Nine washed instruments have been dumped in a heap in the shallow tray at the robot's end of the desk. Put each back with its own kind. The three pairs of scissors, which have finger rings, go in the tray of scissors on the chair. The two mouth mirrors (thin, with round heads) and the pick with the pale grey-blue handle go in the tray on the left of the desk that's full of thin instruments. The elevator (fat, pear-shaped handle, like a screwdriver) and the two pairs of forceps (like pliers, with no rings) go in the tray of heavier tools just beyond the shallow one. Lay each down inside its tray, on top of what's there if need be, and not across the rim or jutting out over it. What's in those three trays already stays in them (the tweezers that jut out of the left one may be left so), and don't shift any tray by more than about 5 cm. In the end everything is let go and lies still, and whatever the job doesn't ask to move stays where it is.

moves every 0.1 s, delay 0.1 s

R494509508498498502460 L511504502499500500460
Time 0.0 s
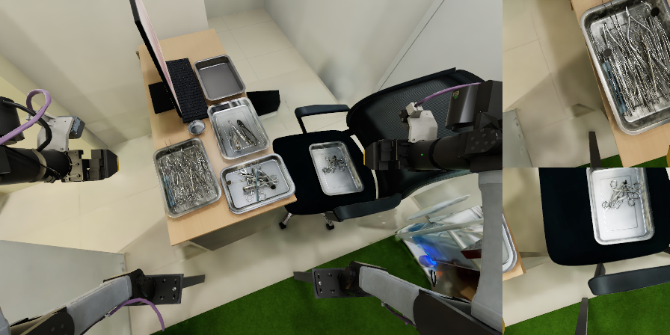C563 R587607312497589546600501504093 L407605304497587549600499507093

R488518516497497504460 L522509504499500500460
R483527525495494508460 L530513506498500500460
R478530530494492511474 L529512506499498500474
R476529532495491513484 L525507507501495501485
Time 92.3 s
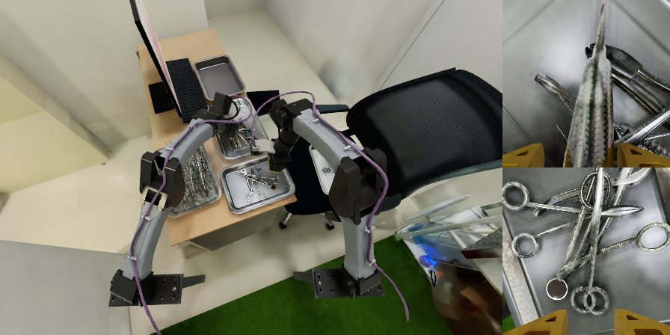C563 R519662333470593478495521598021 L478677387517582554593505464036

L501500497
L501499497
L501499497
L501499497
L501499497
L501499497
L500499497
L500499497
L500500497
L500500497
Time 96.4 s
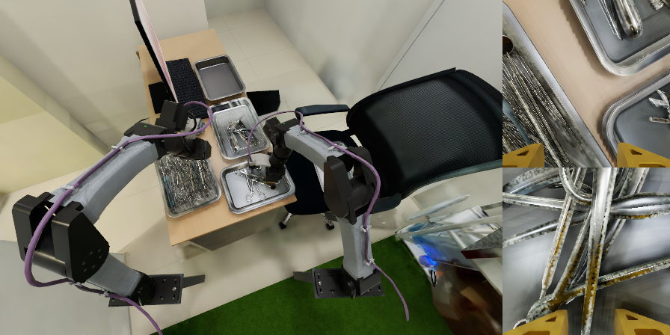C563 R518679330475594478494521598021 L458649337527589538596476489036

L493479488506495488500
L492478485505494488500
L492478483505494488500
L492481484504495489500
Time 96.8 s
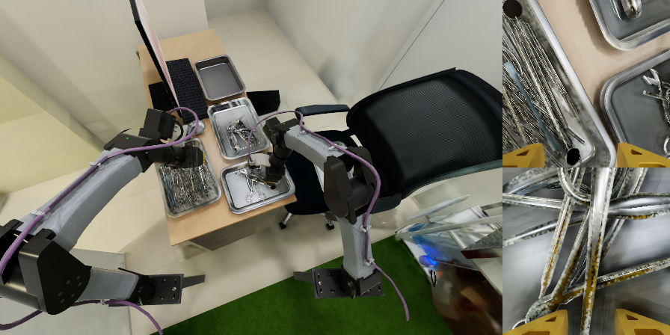C563 R518679330475594478494521598021 L453646328531587538595468496036

L491481482503496490500
L492483482502496491500
L492487480501497491500
L495489485501498493500
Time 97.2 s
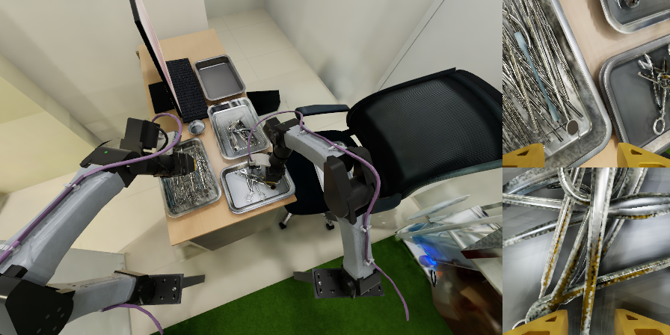C563 R518679330475594478494521598021 L449642319534585539593462501036

L496490489501498493500
L498491492502499494500
L497492492502499495500
L498491495502499495500
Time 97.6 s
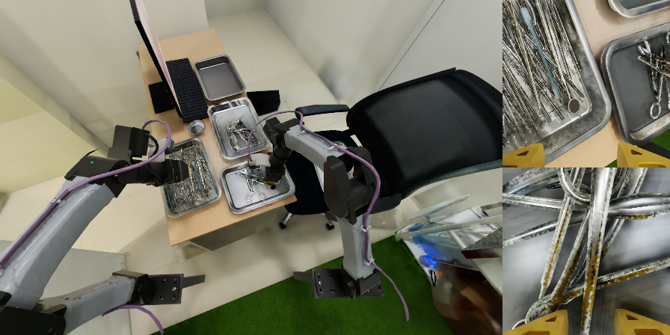C563 R518679330475594478494521598021 L447641314536585538592460503036

L499491497503499495500
L499492498503499496500
L499492498503499496500
L499491498503500496500
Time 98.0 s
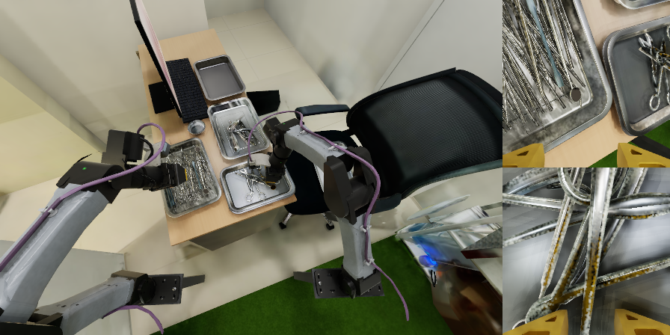C563 R518679330475594478494521598021 L446641311537585538591459505036

L500492501503500496500
L501493503503500496500
L502494505503500496500
L502494506504500497500
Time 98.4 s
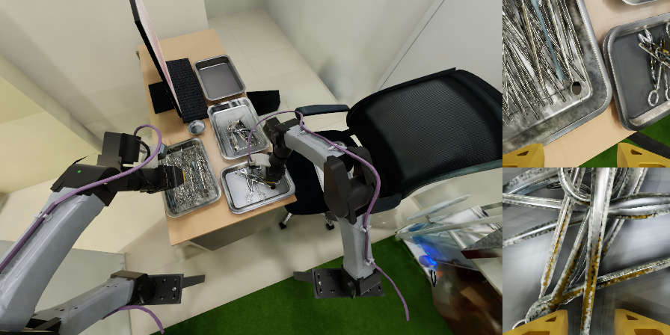C563 R518679330475594478494521598021 L445640309537585537590458506036

L502494507504500497500
L502493507504500497500
L502493507504500497500
L502494507504500498500
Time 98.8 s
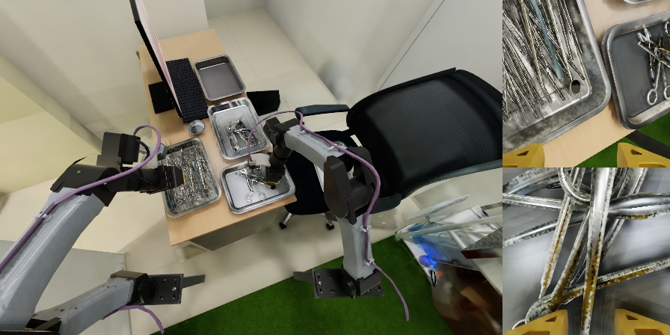C563 R518679330475594478494521598021 L445640309538585537590457506036

L502494507504500499500
L501495507504500499500
L501496506503500499500
L501497504
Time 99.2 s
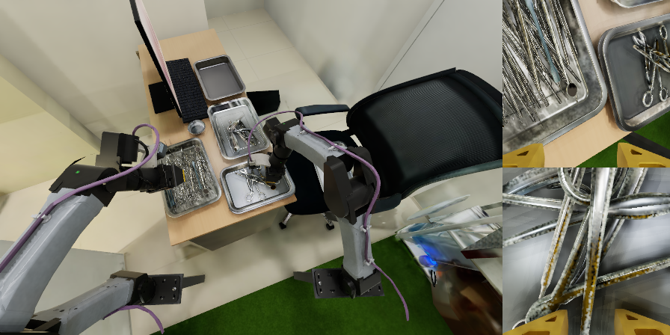C563 R518679330475594478494521598021 L445639310540583538589455505036

L500498503
hold
hold
hold
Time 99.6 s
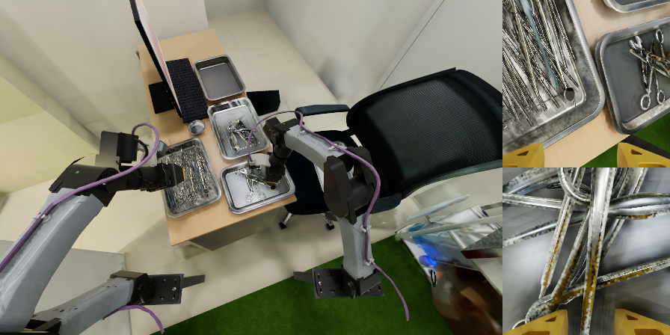C563 R518679330475594478494521598021 L446639311540583540589455504036

hold
R500500500500500500495
R500500500500500500495
R500500500500500500494
R500500500500500500494
R500500500500500500494
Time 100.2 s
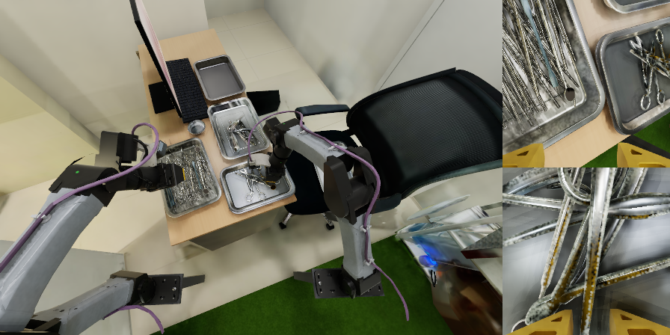C563 R518679330475594478494521598013 L445639311540583540589455504036

R500500500500500500495
R500500500500500500495
R500500500500500500495
R500500500500500500495
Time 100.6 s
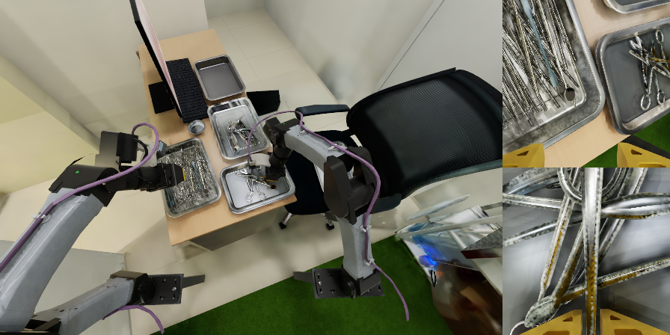C563 R518679330475594478495521598005 L445639311540583540589455504036

R500500500500500500495
hold
R500493500500500500507
R500486500
R500473500
R500461500
R499443502502500501500
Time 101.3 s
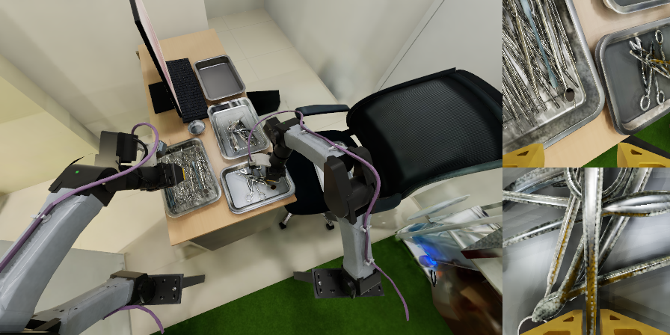C563 R518678330476594477495522597005 L445638311540582540589455504036

R500432501503500502500
R501427498503500502500
R503426495504500502500
R504443493
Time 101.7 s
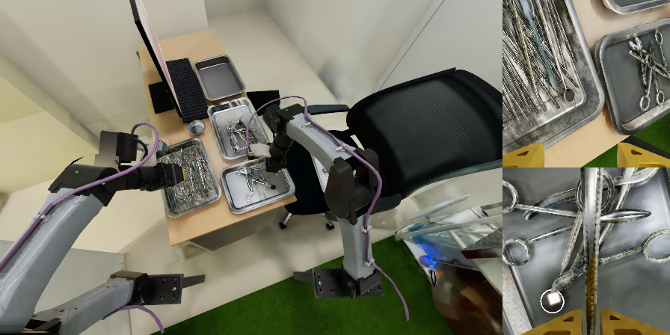C563 R517664332475594479494520598005 L445638311540582540589455504036

R504461492
R504475493
R503480496
R501480498
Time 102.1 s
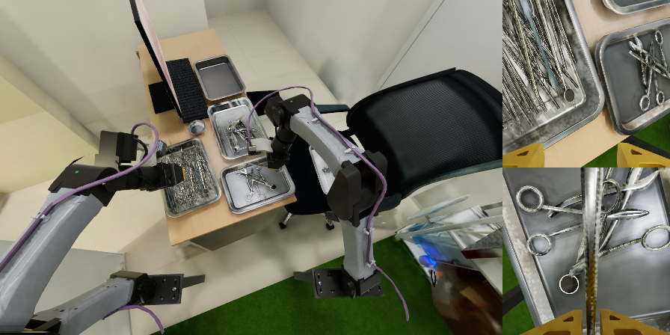C563 R518657331475594479494521598005 L445638311540582540589455504036

R500480500503500501500
R500482500503500501500
R500485500503500501500
R501491499
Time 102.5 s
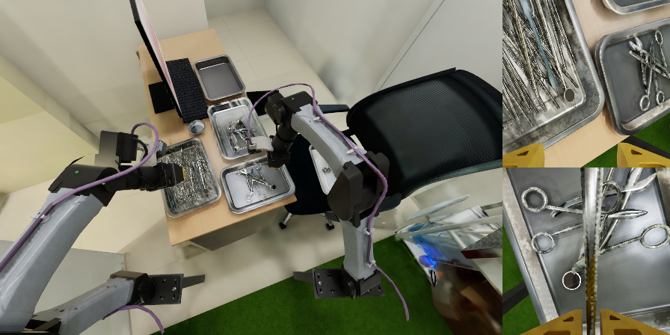C563 R518653331475595480494519598005 L445638311540582540589455504036

R500497500
hold
R499503501
R499503501
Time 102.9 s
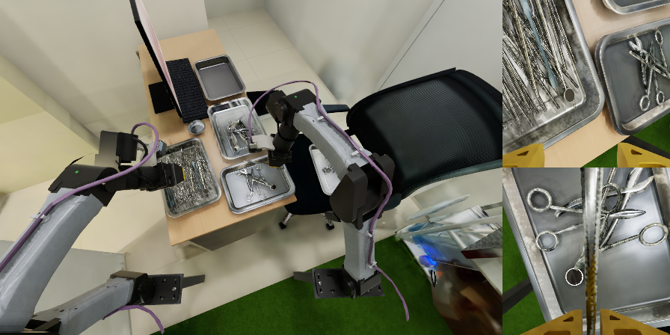C563 R518651330474595481494518598005 L445638311540582540589455504036

R499503501
R499503501
R499503501
R499502501
R499502501
R499502501
R499503500
R499503500
R499503500
R499503500
R500503500
R500503500
R513504504499503499500
R527506507499507498500
R540508509499510497500
R550507512499513496500
R551500514502513497500
R548494514504514497500
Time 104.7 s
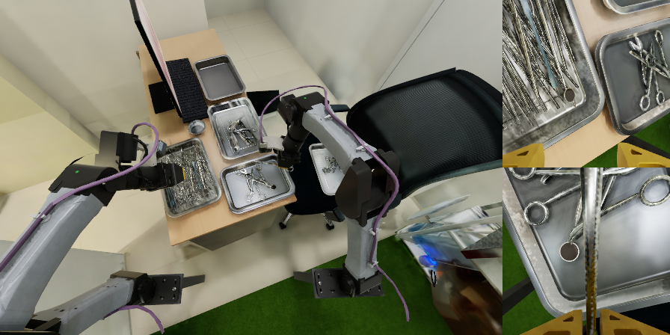C563 R529656332476595479504523597005 L445638311540582540589455504036

R546494512504514497500
R546496511503515496500
R534496508503511497500
R535498507502512496500
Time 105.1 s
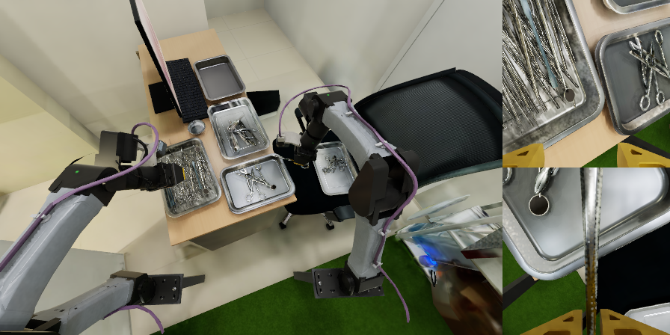C563 R545657337477596483520522595005 L445638311540582540589455504036

R537498508503514496500
R542499508502516496500
R547501510503518495500
R548503511503519495500
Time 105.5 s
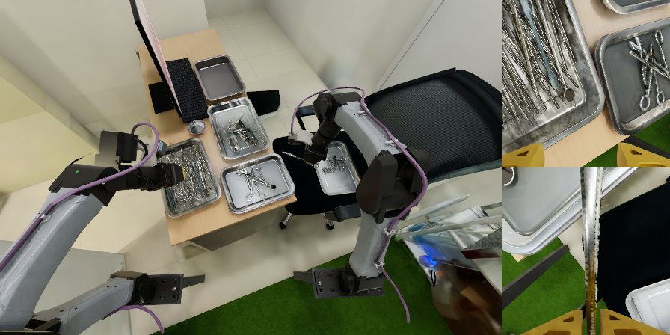C563 R556659339479597486534521592005 L445638311540582540589455504036

R542504509503518495500
R541506509503518495500
R541509510503519495500
R538510509503518496500
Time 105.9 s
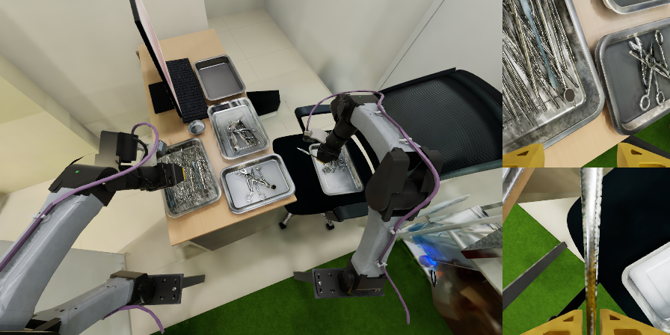C563 R567662341481598489549519585005 L445638311540582540589455504036

R539515509502519496500
R539520509502520495500
R535521508501518496500
R535527508501519496500
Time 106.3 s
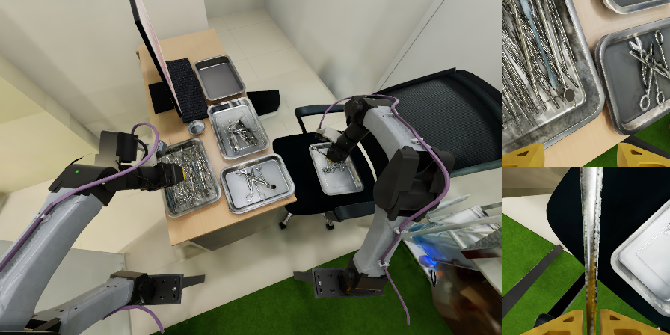C563 R578666344483598495564515576005 L445638311540582540589455504036

R535534508500520496500
R532537507499518496500
R531542506499519496500
R531543507500520496500
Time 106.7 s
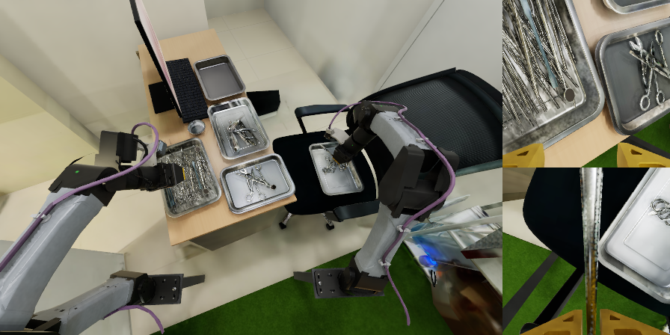C563 R587672346485599499576512563005 L445638311540582540589455504036

R528541506500519497500
R528544507501520497500
R526547506501520497500
R524547505501520497500
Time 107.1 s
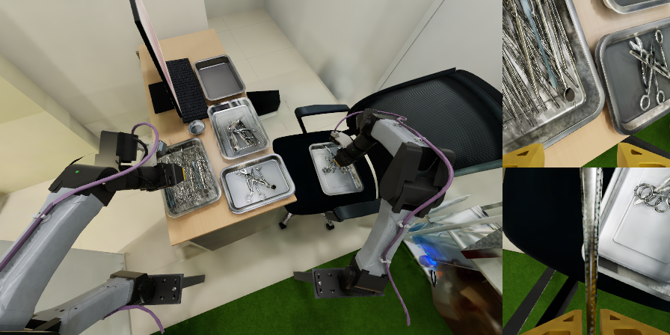C563 R594684347487599502587511547005 L445638311540583540589455504036

R522550505502520497500
R521551505502520497500
R520552505502520497500
R518554505503520497500
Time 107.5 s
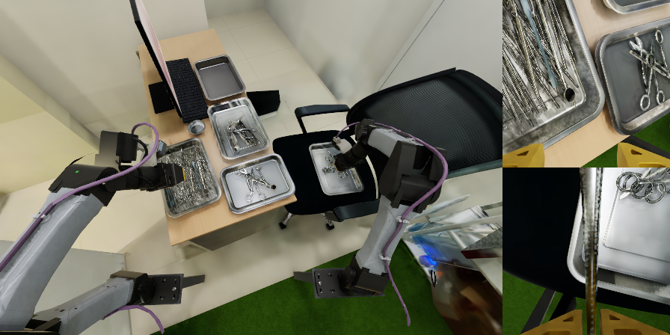C563 R599698348489599504594509532005 L445638311540583540589455504036

R516554504503519497500
R514554503503519497500
R513540503503515498500
R512540502503514498500
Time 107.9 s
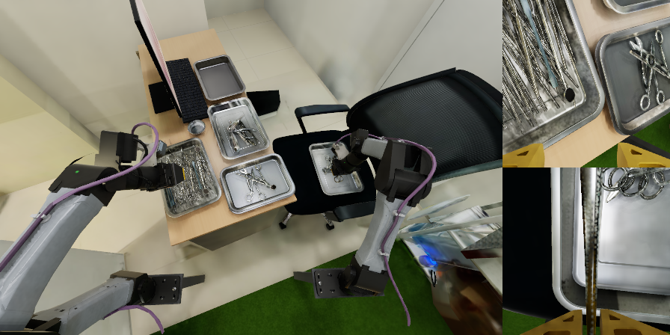C563 R600712348491599506598508517005 L445638311540583540589455504036

R511541502503514498500
R510544501502514498500
R509539496501511498500
R508533496501509498500
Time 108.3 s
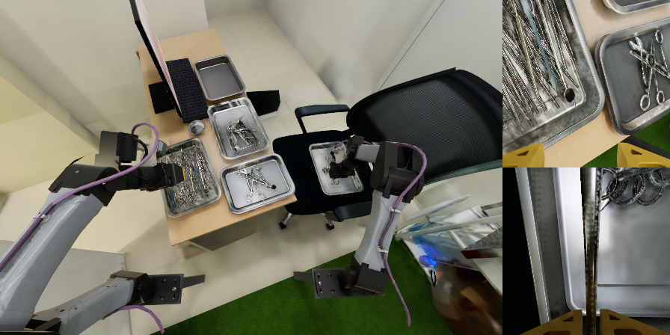C563 R601721349492599509599507508005 L445638311540583540589455504036

R508527499501506498500
R508526499501505498500
R508525498500504498500
R508520500501504498500
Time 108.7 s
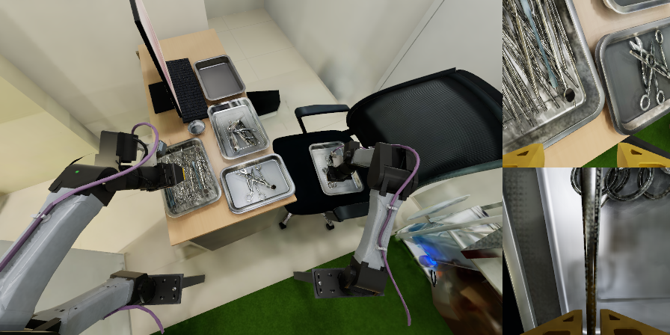C563 R601729348492599508600508504005 L445638311540583540589455504036

R509513503502503498500
R509512505502503498500
R509513505502503498500
R509515504502503498500
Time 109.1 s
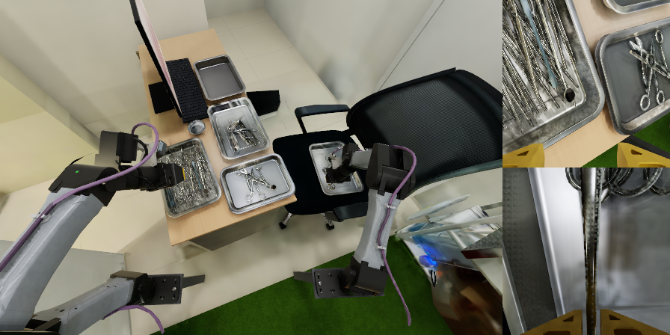C563 R601731348492599509600507503005 L445638311540583540589455504036

R508516501501503498500
R508513501501503498500
R508510502501502498517
R508507503502502498517
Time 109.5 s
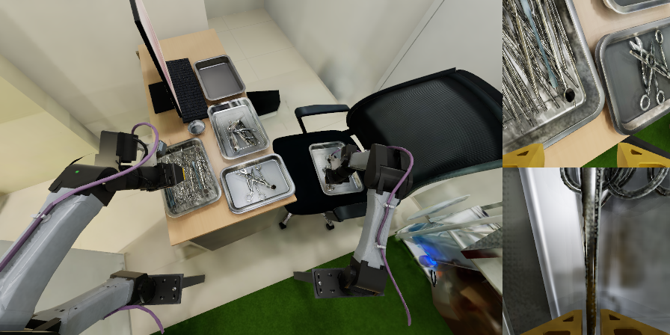C563 R601734348492599508600507503011 L445638311540583540589455504036

R508506503502502498510
R508507501501502498500
R508507500
R507506500
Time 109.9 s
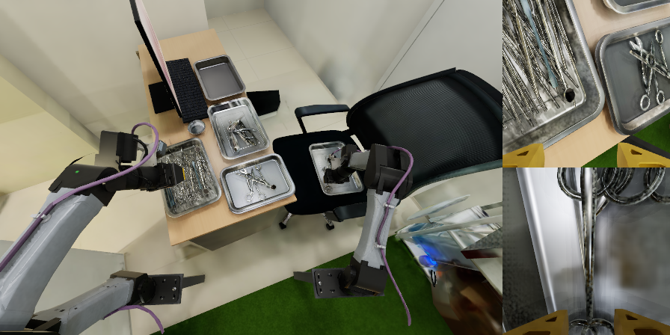C563 R601734349493599510600507503021 L445638311540583540589455504036

R506504500
R504502500
R502500501
hold
